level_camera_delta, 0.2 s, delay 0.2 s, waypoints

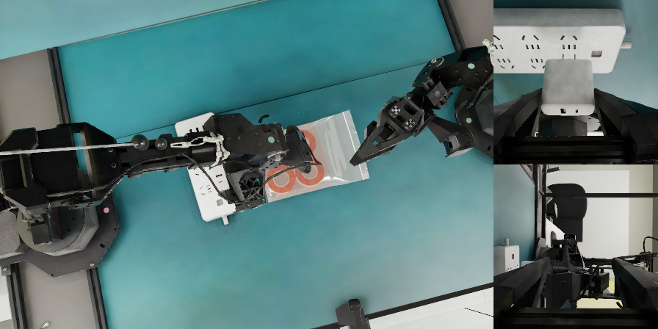R 184 782 169, -70 1 -71, 0 -100 -1, 60. L -58 887 149, -43 89 -14, 30 0 -95, 47. Camera 980, -1 98 20, 100 1 0

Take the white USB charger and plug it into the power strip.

R500500500500500500501 L497511498500501499455
